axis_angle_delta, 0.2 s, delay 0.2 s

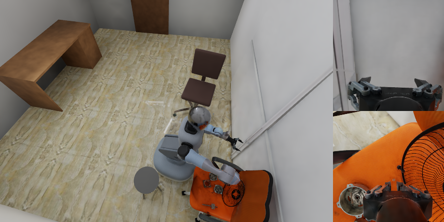R 456 -181 35, 0 5 -100, 83 -56 -3, 15. L 544 199 169, 96 -16 -23, -16 -99 1, 103. Camera 20 -667 1760, -21 52 -83, 93 37 0

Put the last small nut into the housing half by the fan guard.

right position: 0.1 0.1 -0.5; rotation: 0.43 -0.89 0.16 0.1; gripper: 1.6
